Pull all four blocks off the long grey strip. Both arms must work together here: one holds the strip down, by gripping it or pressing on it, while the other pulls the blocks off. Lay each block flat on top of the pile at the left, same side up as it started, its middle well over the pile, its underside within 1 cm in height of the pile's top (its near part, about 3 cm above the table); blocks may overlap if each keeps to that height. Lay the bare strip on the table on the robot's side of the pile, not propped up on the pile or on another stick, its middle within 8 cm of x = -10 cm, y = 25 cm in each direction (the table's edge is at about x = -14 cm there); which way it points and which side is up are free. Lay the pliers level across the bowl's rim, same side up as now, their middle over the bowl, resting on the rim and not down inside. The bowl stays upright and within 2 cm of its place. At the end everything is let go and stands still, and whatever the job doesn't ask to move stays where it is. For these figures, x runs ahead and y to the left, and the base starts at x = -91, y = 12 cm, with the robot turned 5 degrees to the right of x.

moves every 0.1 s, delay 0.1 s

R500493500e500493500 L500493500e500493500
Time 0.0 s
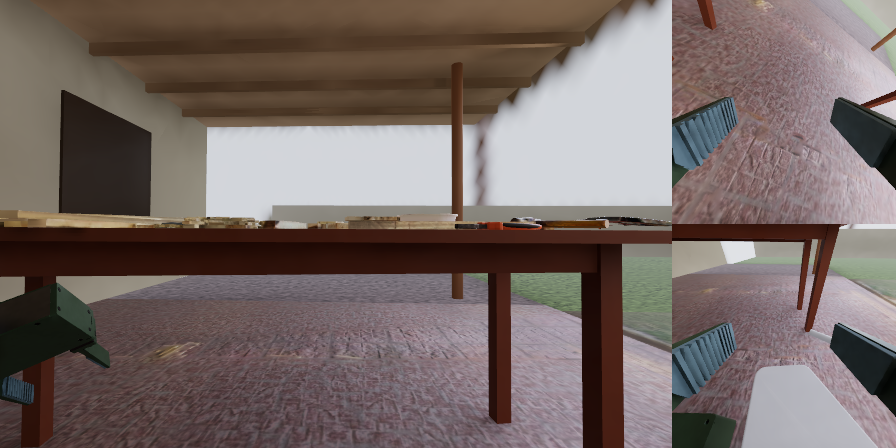C499 R617549292498534594600500502086e690563229 L408551361500564577587462532086e332535300 E500499

R500487501e500486500 L501485500e501485500
R499486501e500484499 L501482500e500482502
R499486501e500482499 L502482499e499480504
R500483500e501481500 L501481499e499478504
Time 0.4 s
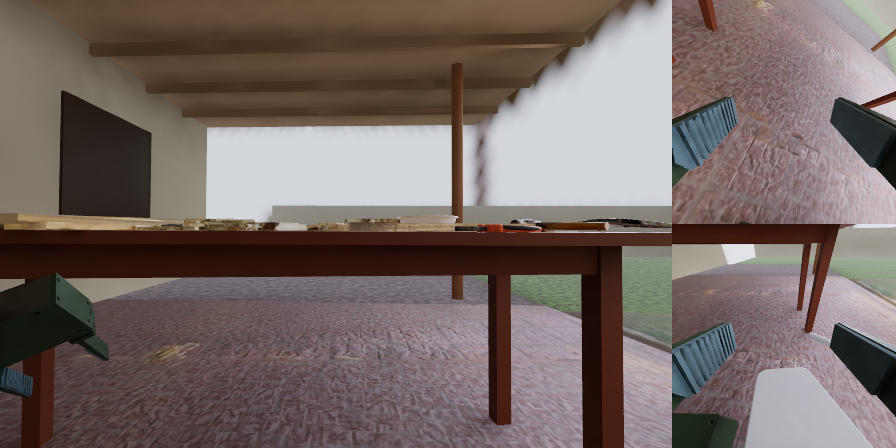C499 R617545292498534594600500502086e690560230 L408548361500564577587462532086e332533299 E500499

R500483500e500481499 L501481500e499479503
R499482501e500481499 L502480500e500479502
R499484501e500481499 L501481500e500479503
R499482500e500481499 L501481500e499479503
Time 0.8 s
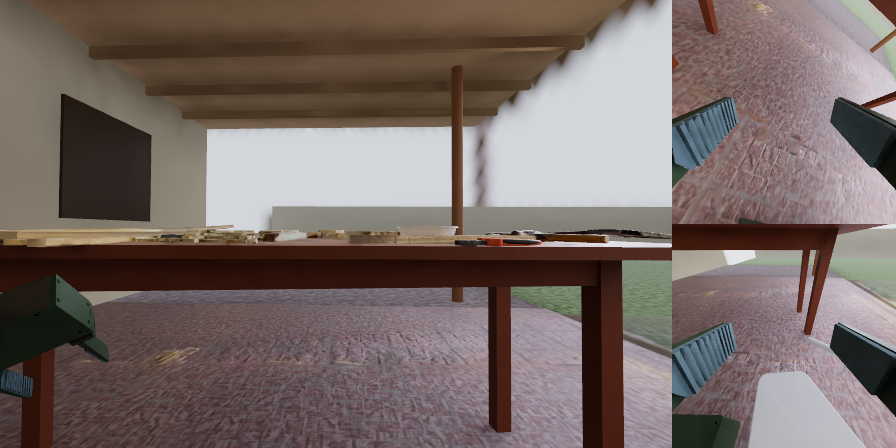C499 R617545292498534594600500502086e690560229 L408548361500564577587462532086e333533299 E500499

R499483501e500482500 L501481500e500480502
R500485501e501483500 L501481499e499479503
R500483501e500481499 L501479499e500478503
R499482501e500481499 L502480500e500479503
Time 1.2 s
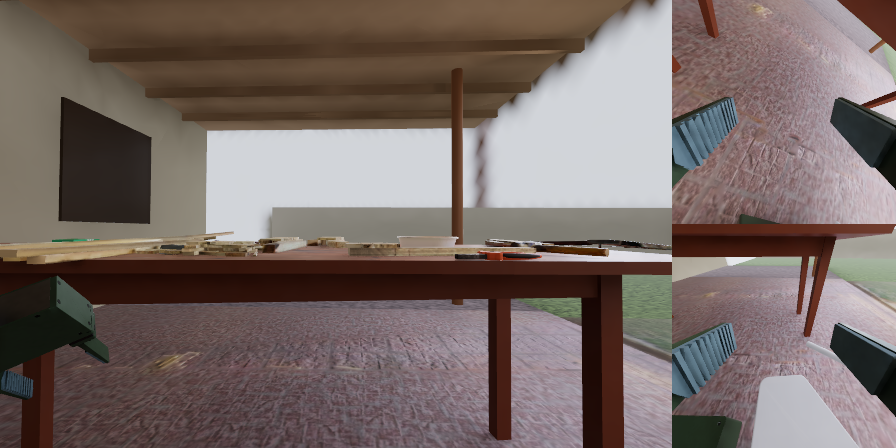C499 R617547291498534594600500502086e689562229 L407550361500564577587462532086e332535299 E500499

R499485501e500481499 L501482500e499479503
R500483500e501481500 L501481500e499478503
R500482500e500481500 L501481500e500479503
R499485501e501481499 L501481499e499479504
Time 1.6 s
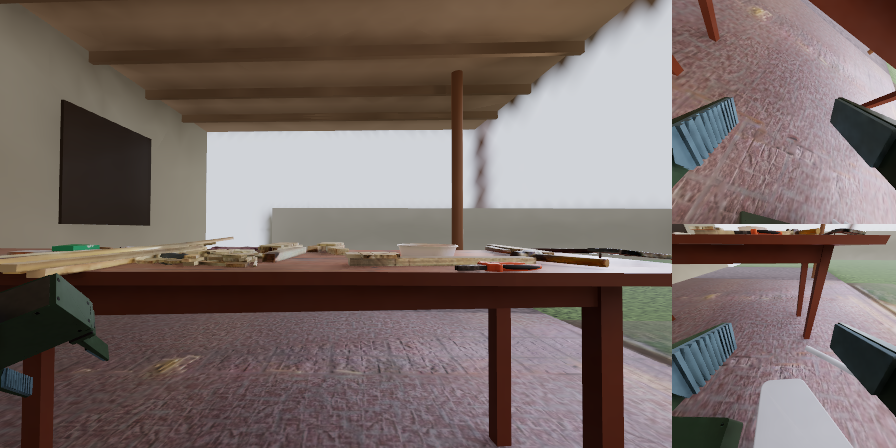C499 R619547293497533594600500503086e692562231 L408550360499564577587462533086e334535297 E500499

R499483501e500480499 L501480500e499478504
R499482501e500481499 L502481500e500479503
R500482500e500481499 L502481500e500479502
R500485501e501483499 L501481500e499480503
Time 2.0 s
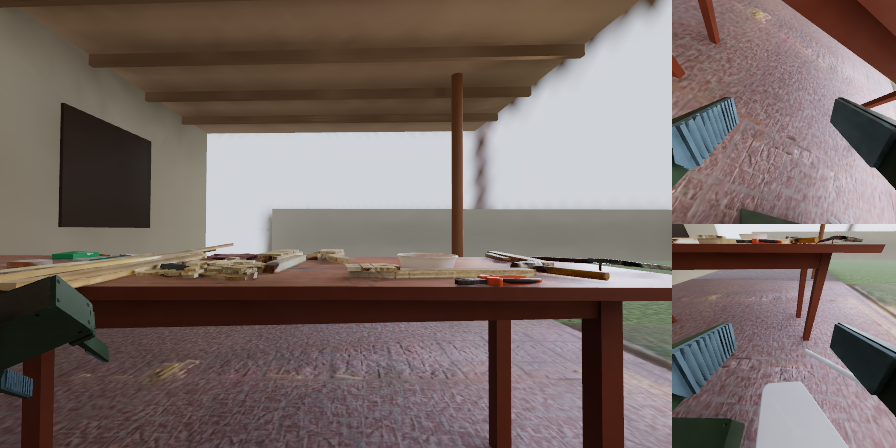C499 R618544292498534594600500502086e691559230 L409547360500564577587462532086e333532298 E500499

R499483501e500481499 L501480500e499479503
R499485501e501481499 L501481499e499479504
R499482500e501480499 L501480499e499477504
R499482500e501481500 L501481500e499478503
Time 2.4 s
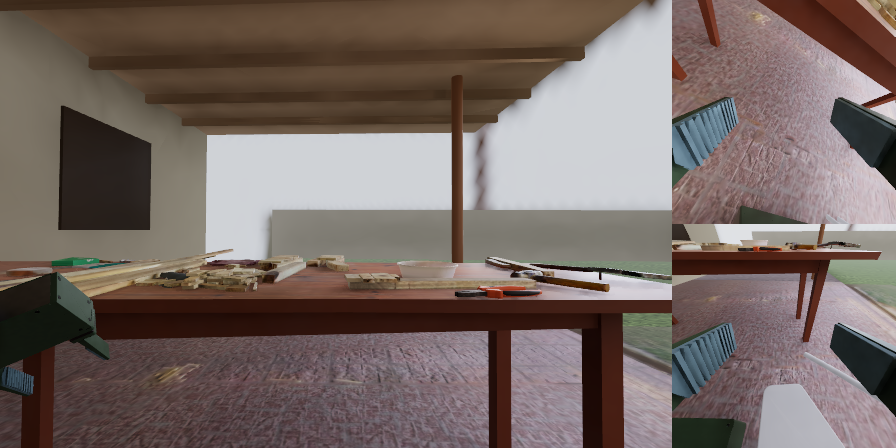C499 R617545290498534594600500502086e689560227 L408547360500564577587462531086e332533298 E500499

R500483501e500482500 L501481500e500479503
R500485501e501483499 L501481500e499479504
R499482500e501481499 L501480500e499478504
R499483501e500481499 L502481499e500479503
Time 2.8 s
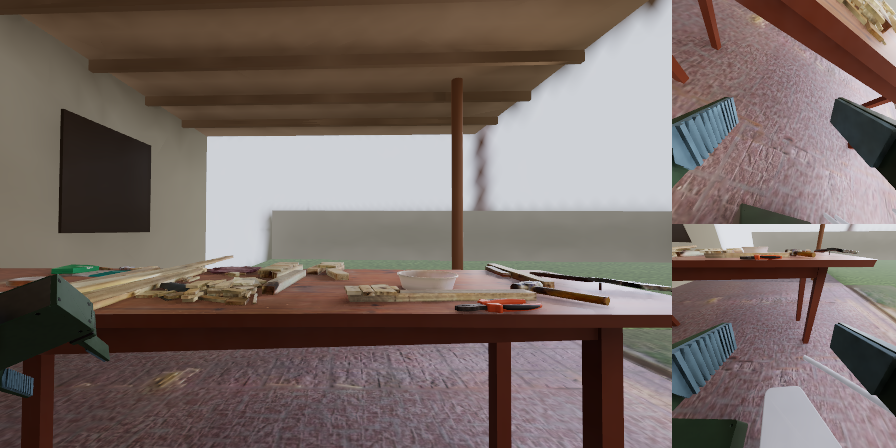C499 R619545292498534594600500502086e691560230 L409548361500564577587462532086e334533299 E500499

R500483501e500482500 L502481499e500479502
R499485501e500482500 L501481500e499479503
R499482500e500480499 L501480500e499479503
R500482500e500481499 L501481500e500480503
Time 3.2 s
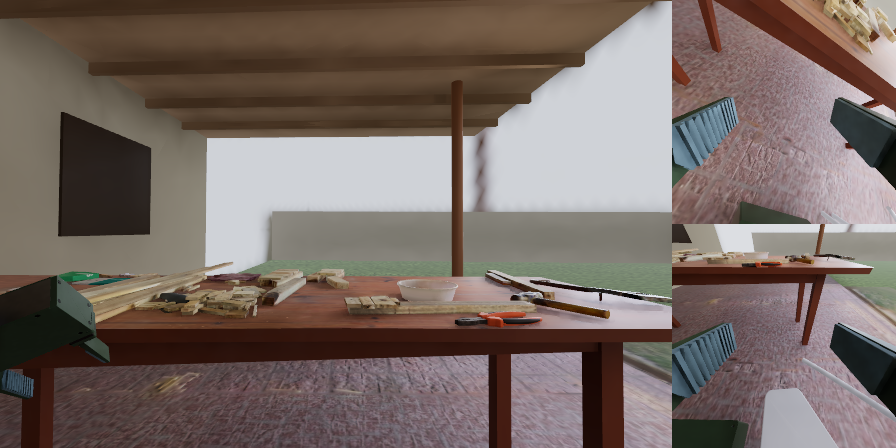C499 R618547292497534594600500503086e691562230 L408550359499564577587462533086e333535296 E500499

R500485501e501482499 L501481500e499480503
R499483501e501481499 L501481500e499478503
R499485501e501481499 L501482499e499478504
R500482501e501480499 L501480499e499477505
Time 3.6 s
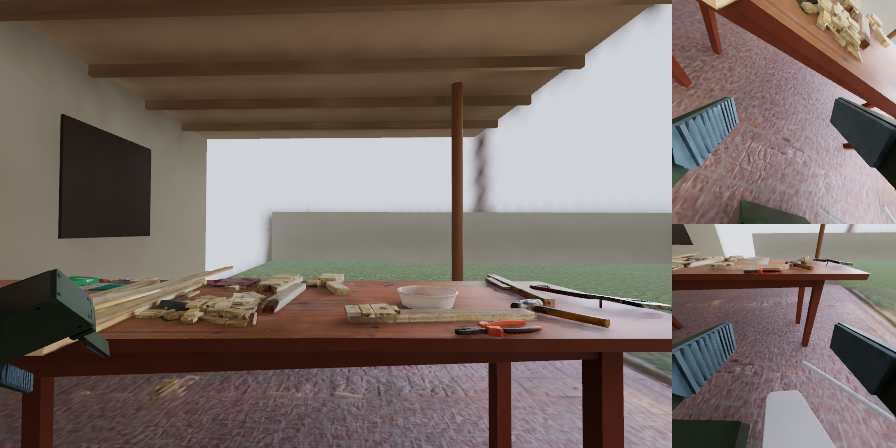C499 R617543292498534594600500502086e690559230 L408546362500564577587462532086e333532299 E500499

R500482501e501481499 L501480500e499478504
R499483500e500481499 L501481500e500478503
R499483500e500481499 L502481500e500479502
R499485501e500482500 L502481500e500479504
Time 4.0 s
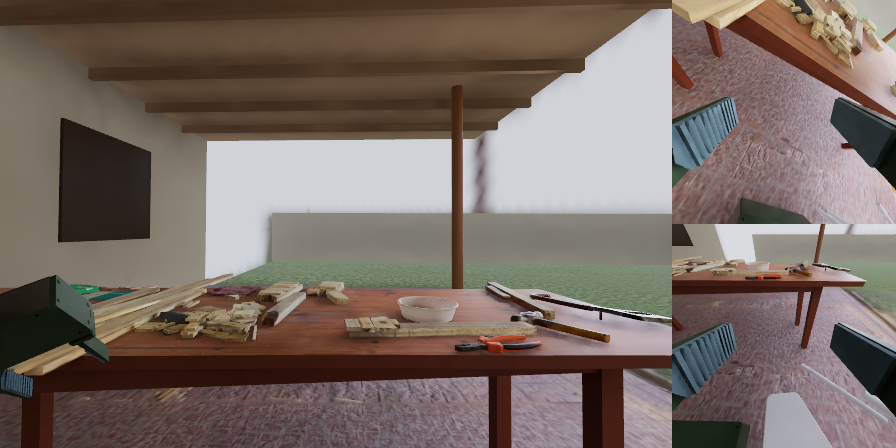C499 R618546291498534594600500503086e691561229 L408549359499564577587462532086e333534297 E500499

R499482501e500480500 L501480500e499479504
R500483501e500481499 L501481499e500480502
R500485501e501483499 L501482499e499479503
R499482500e500480499 L501480500e499478503
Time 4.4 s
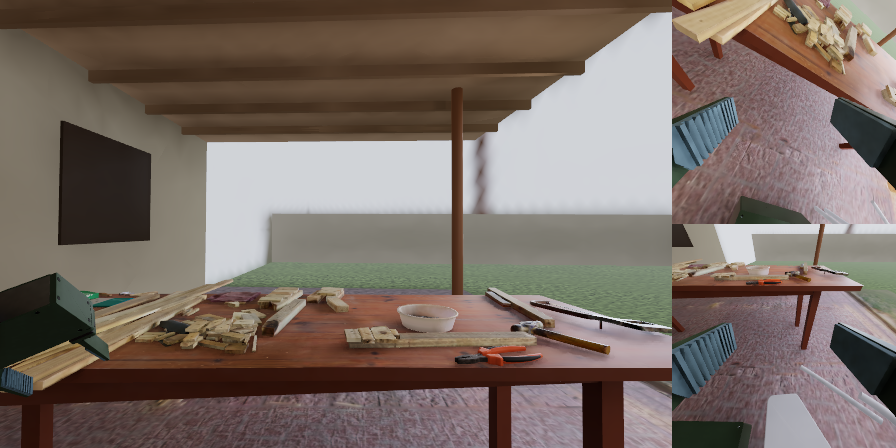C499 R617548290499534594600500501086e690563227 L408551360500564577587462531086e333536299 E500499

R499482500e500481499 L501480500e500479503
R499485501e501482500 L501482500e499479504
R500483501e501481500 L501481500e499478504
R500483501e500482499 L501480499e500479503
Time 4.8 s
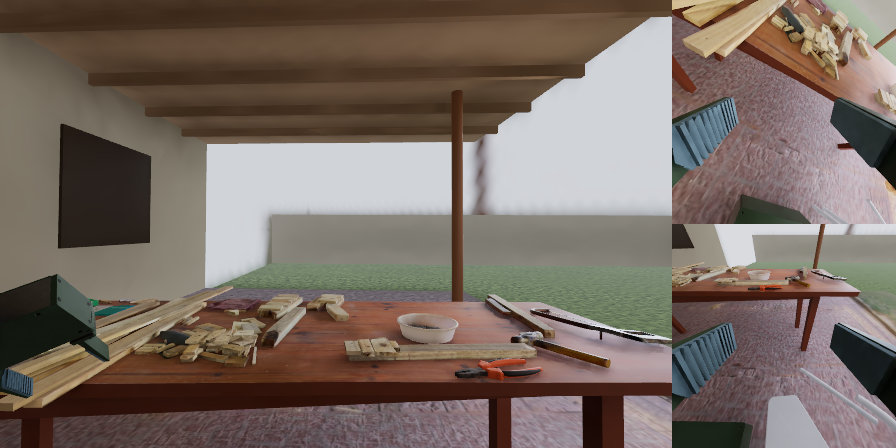C499 R620546292498534594600500502086e692561230 L410549361500564577587462532086e335534298 E500499

R499482500e500481499 L501480500e500479502
R499485501e500481499 L501481500e499479503
R500483501e500481500 L501481499e499478503
R500482500e500481500 L501481500e500479503
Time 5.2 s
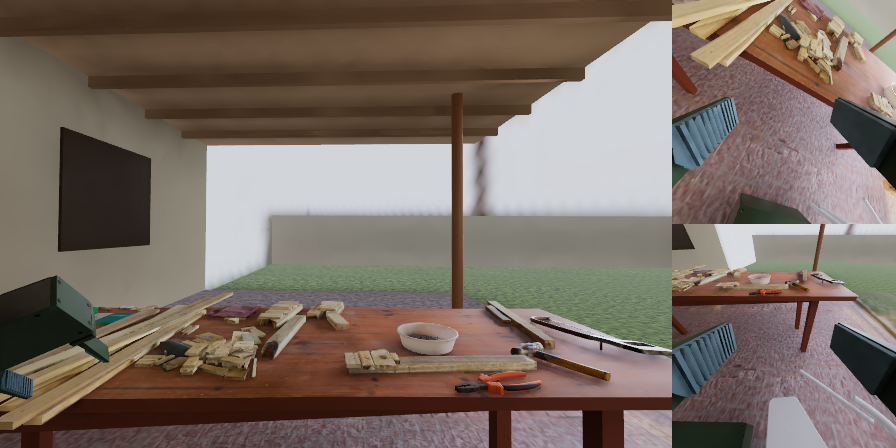C500 R622550289497534594600500503086e695565227 L412553356499564577587462533086e337538294 E500499

R499485501e500482499 L502481500e500479504
R499483501e500481499 L502481500e500478504
R499482500e500481499 L501481500e500479503
R499485501e501482499 L501481499e499479504
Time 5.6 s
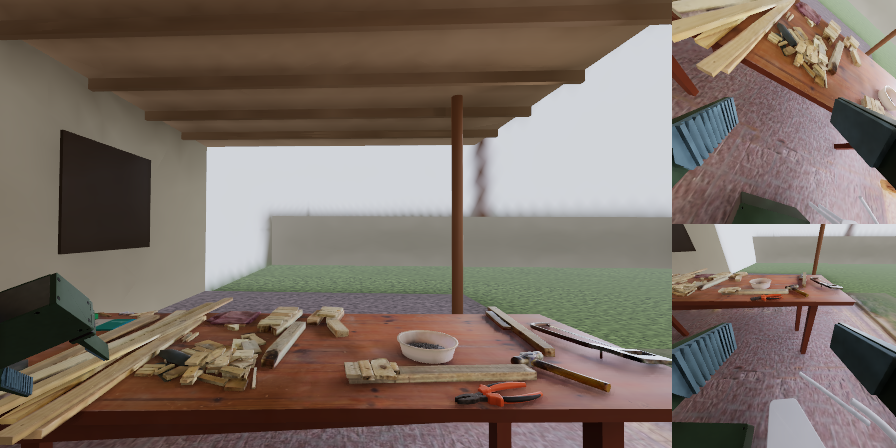C499 R618545294498534594600500502086e691560232 L408548363500564577587462532086e333533300 E500499

R500489501e501487499 L501486499e499484504
R500495500e500495500 L501494500e499492503
Re500498499 L501498500e500496503
Re500498499 L501498500e500496503
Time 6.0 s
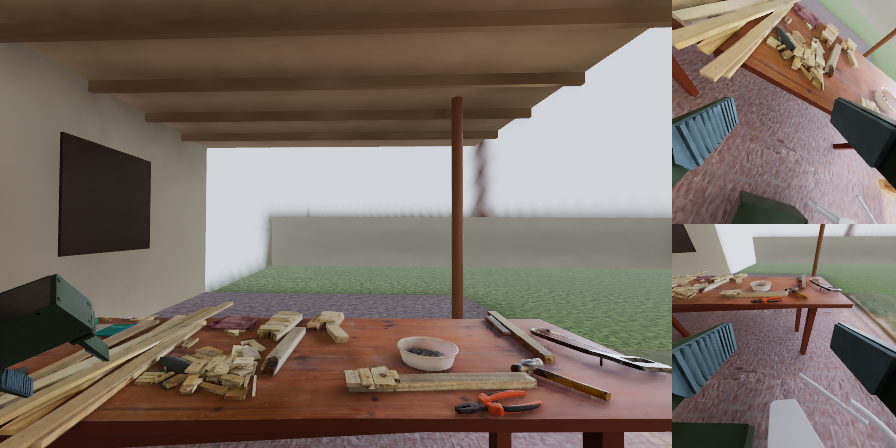C499 R618544292498534594600500502086e691560229 L408547361500564577587462532086e333532299 E500499

Re500498500 L502498500e500495503
Re500498500 L502498500e500495503
hold
hold
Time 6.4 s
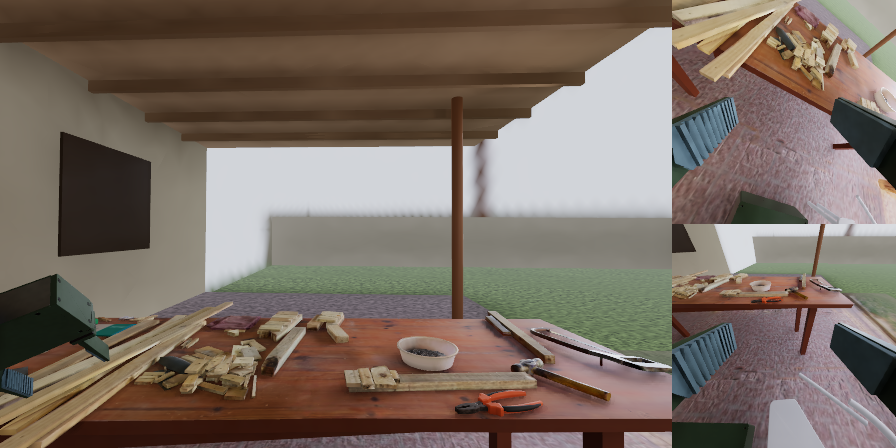C499 R618544292498534594600500502086e691560229 L408547361500564577587462532086e333532299 E500502

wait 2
E510732
E510732
E504685
E500614
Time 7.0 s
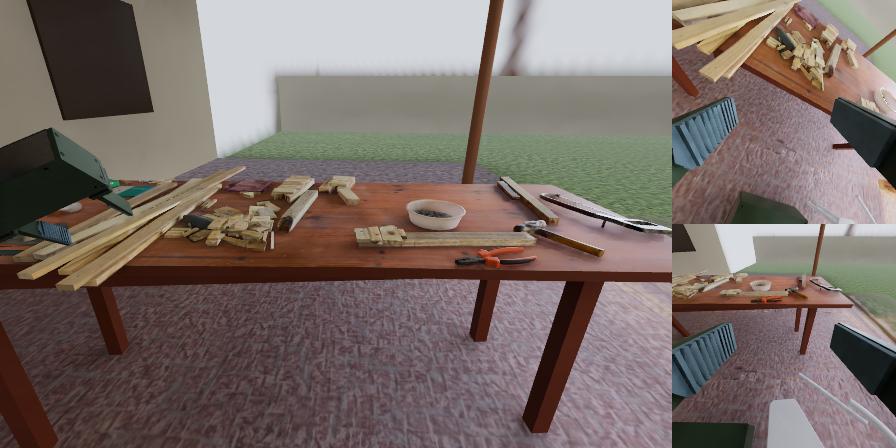C522 R619541282502534594600500498086e689557216 L412544359503564577588462528086e335529300 E502522

E500542
E500508
hold
hold
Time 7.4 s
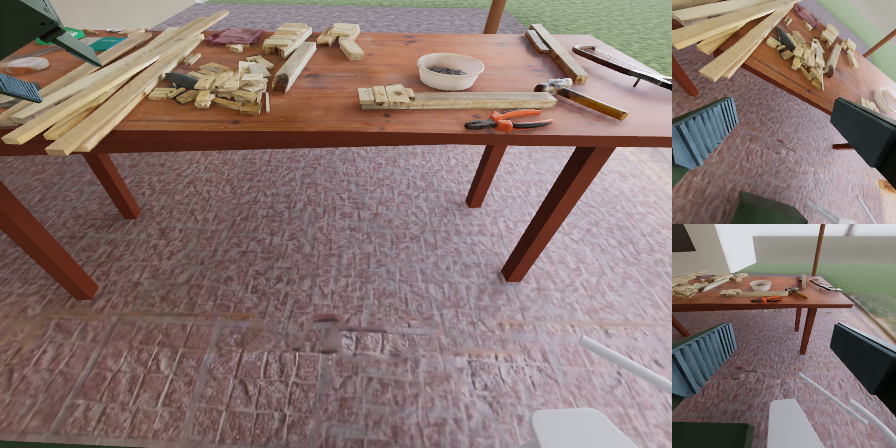C546 R619538280500534594600500500086e690554216 L411541354502564577588462530086e335526294 E502545

B505499500
B510499500
B514498500
B517497500
B518497500
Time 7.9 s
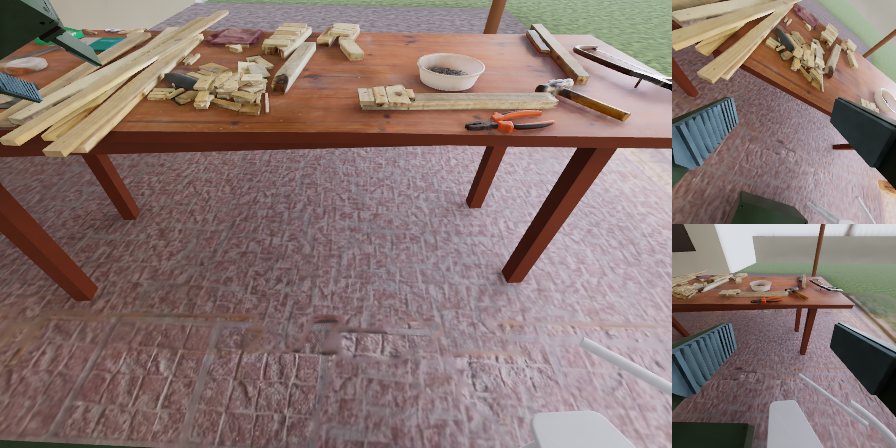C546 R619538281500534594600500500086e690554217 L411541355502564577588462530086e335526294 E502545

B519496500
B519496500
B519496499
B519496500
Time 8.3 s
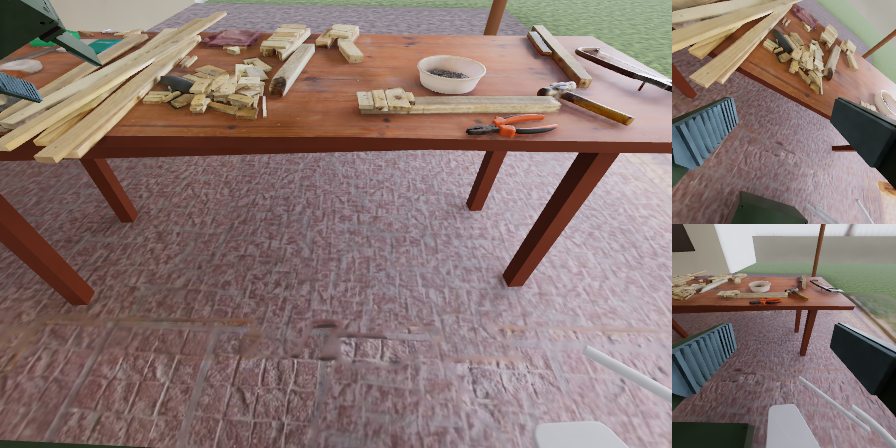C545 R619537278502534594600500498086e689553213 L412540355503564577588462529086e335525296 E502545

B519496500
B519496500
B518496500
B518497500
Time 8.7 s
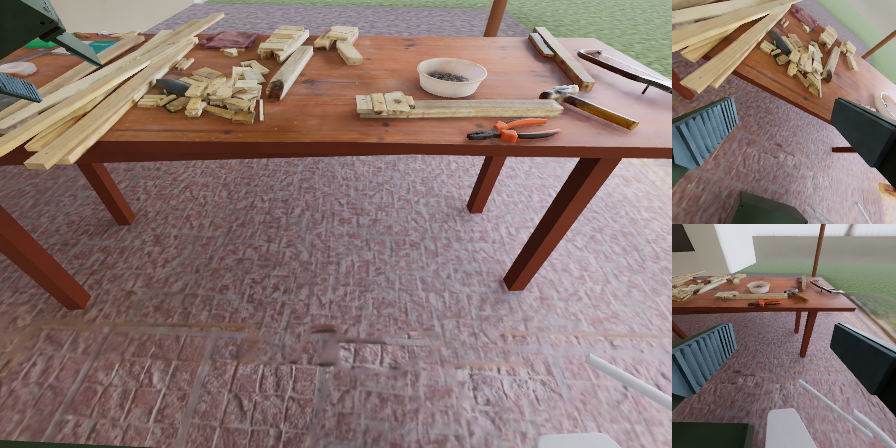C545 R622535280501534594600500499086e692550215 L415538356503564577588462529086e338523297 E502545

B518497500
B519497500
B519496500
B519496500
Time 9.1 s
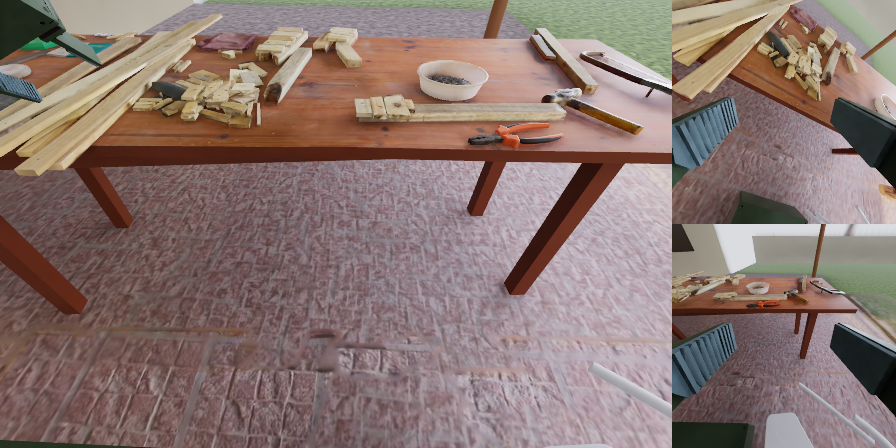C545 R621533278501534594600500499086e692548213 L414535354502564577588462529086e337520295 E502545

B519496500
B519496500
B519496500
B518496500
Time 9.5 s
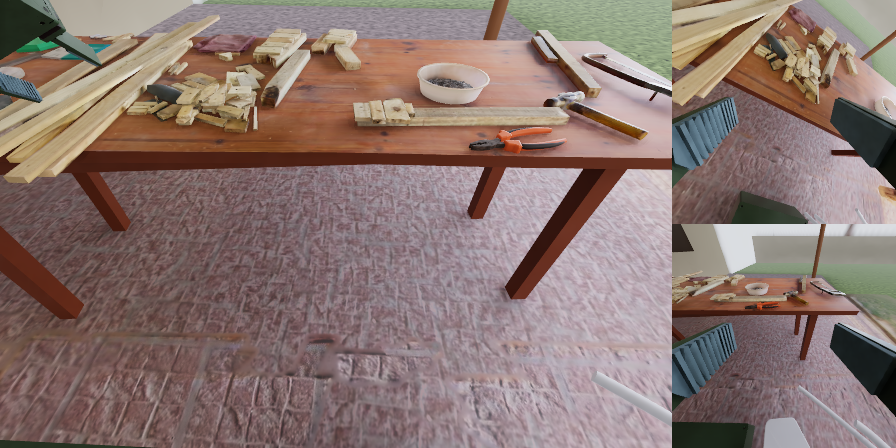C545 R619535282502534594600500498086e689551217 L412538359503564577588462528086e335523301 E502545

B518496500
B518497500
B519497500
B519497500
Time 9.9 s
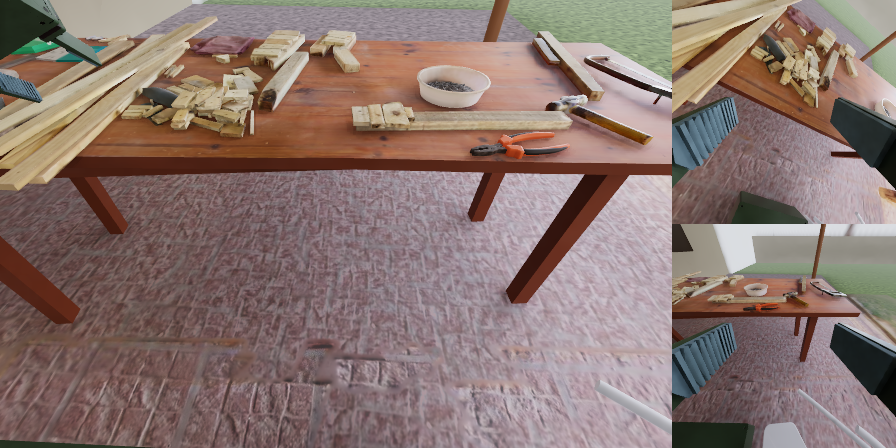C545 R618536278501534594600500499086e689551213 L411539354502564577588462529086e334524294 E502545

B519496500
B519496500
B519496500
B519496500
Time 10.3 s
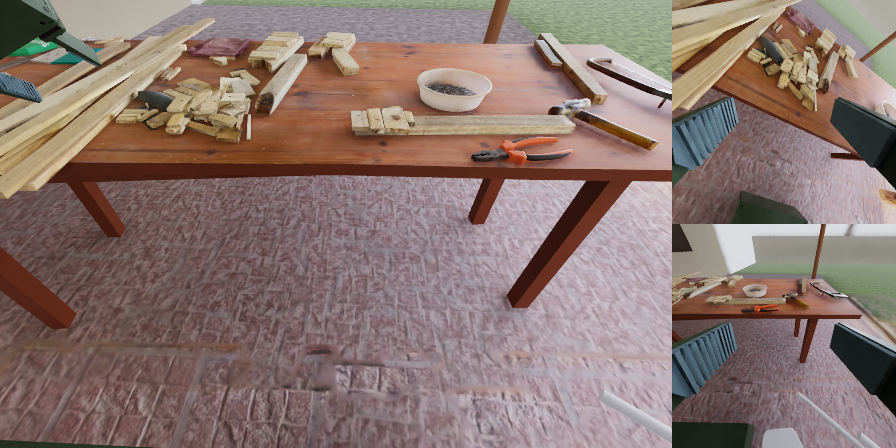C546 R618536276502534594600500498086e688552210 L412539354503564577588462528086e334524295 E502545

B518496500
B518496500
B518496500
B519496500
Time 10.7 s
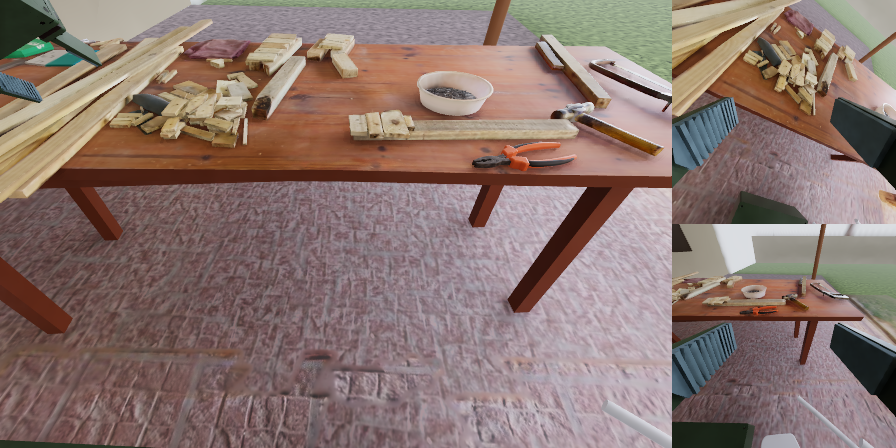C545 R617536280502534594600500498086e687551215 L411538358503564577588462528086e333524299 E502545

B519496500
B519497500
B519497500
B519497500
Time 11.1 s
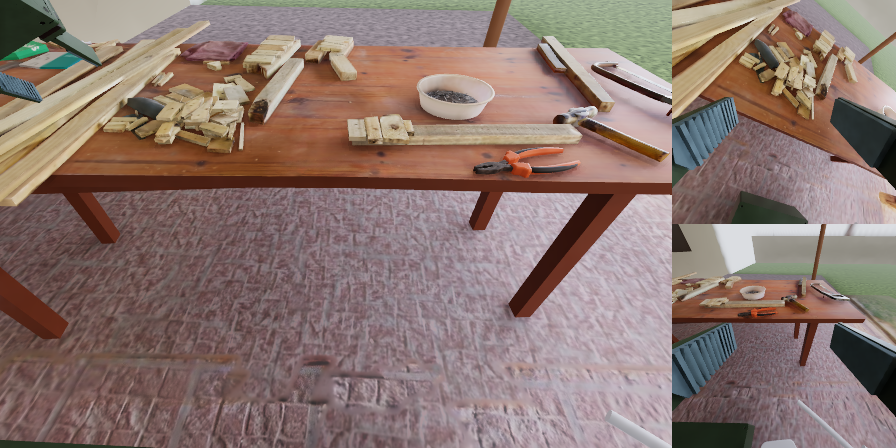C546 R619538280501534594600500499086e689553215 L412541356503564577588462529086e335526297 E502545

B519496500
B518496500
B518496500
B518496500
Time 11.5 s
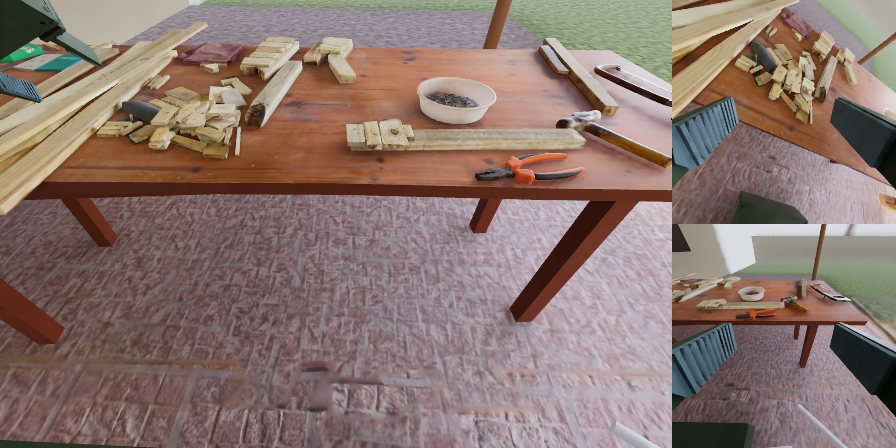C546 R619536278501534594600500499086e690551214 L412538354502564577588462529086e335524295 E502545

B519496500
B519496500
B519496500
B519496500
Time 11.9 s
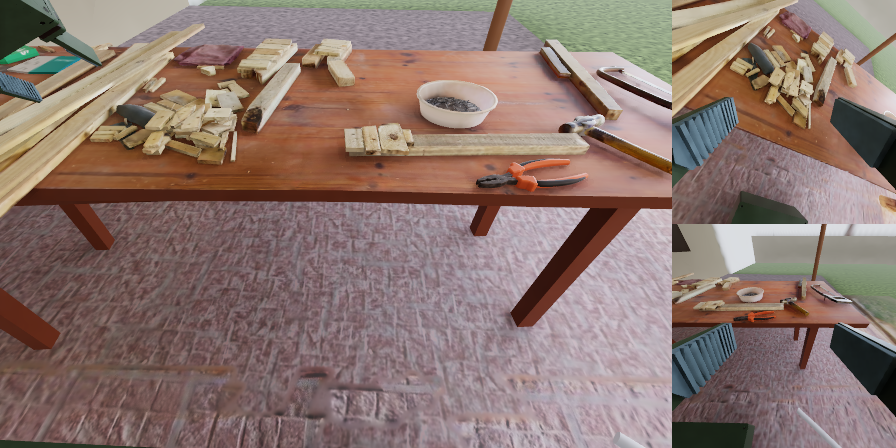C545 R621537279502534594600500498086e691552213 L415540357503564577588462528086e337525298 E502545

B518497500
B518497500
B518497500
B519496500
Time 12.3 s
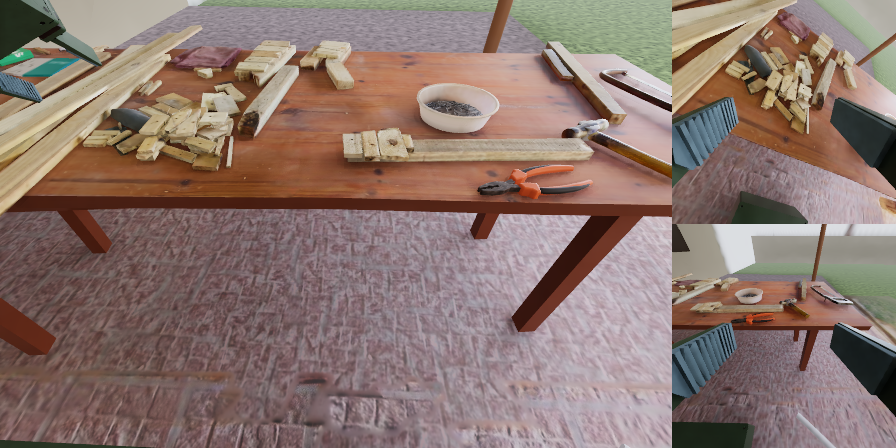C545 R621535281501534594600500499086e692550217 L413538356502564577588462529086e336523296 E502545

B519496500
B519496500
B519496499
B519496500
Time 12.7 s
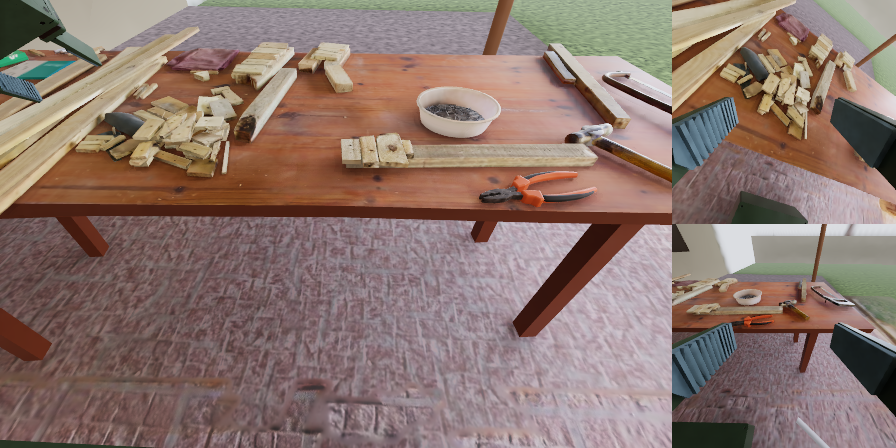C546 R618539279503534594600500497086e688554213 L413541358504564577588462528086e334527300 E502545

B519496500
B519496500
B518496500
B518496500
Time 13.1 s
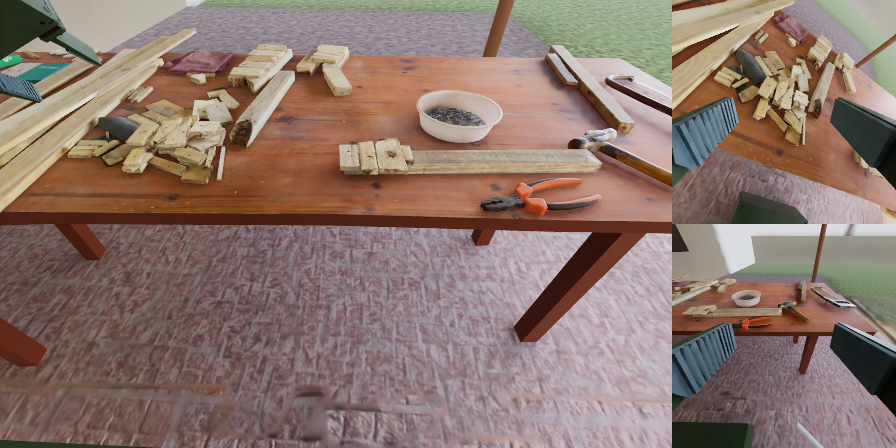C545 R620537277502534594600500498086e690552212 L414540356503564577588462528086e336525297 E502545

B518497500
B518497500
B519497500
B519496500
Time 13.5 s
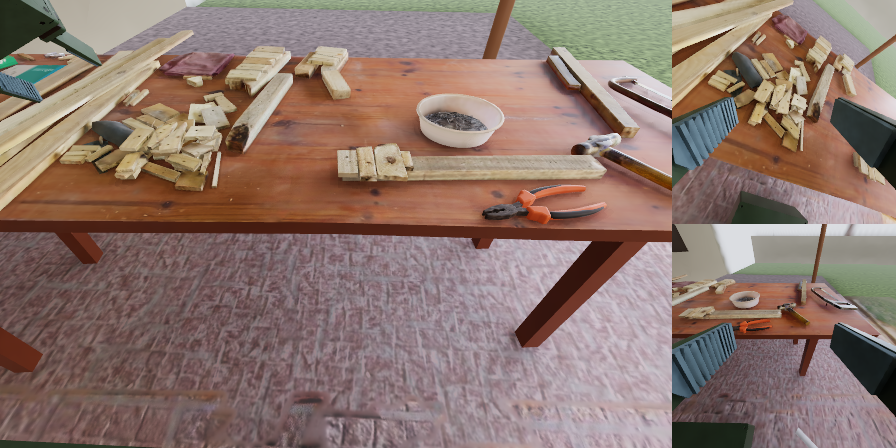C546 R623539280502534594600500498086e693554215 L416541357503564577588462528086e339527298 E502545

B519496500
B519496500
B519496500
B519496500
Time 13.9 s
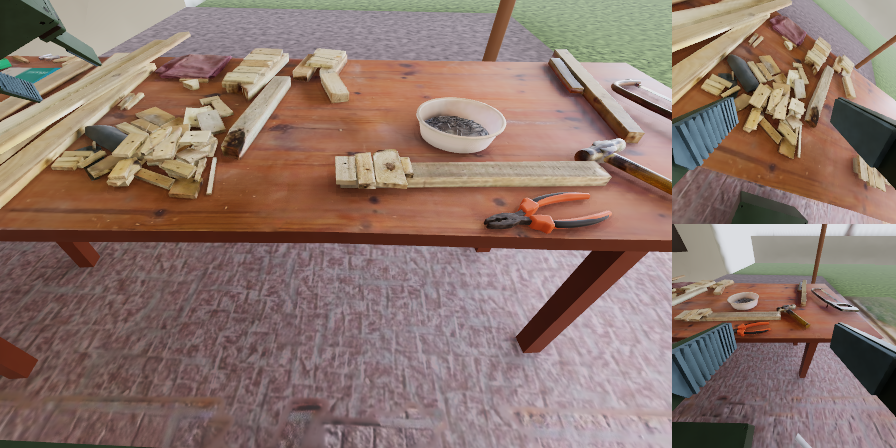C545 R616537282501534594600500499086e687552217 L408540357502564577588462529086e331525297 E502545

B519496500
B518496500
B518497500
B518497500
